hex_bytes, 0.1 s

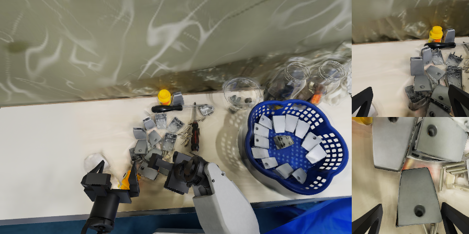R -25 655 88, -38 92 12, 31 0 95, 68. L -172 533 92, 4 36 93, 100 0 -5, 89. Camera 677, -2 91 41, 100 2 0

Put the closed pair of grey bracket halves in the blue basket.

7F981A8007EE7FD80242C80080080080080080002F
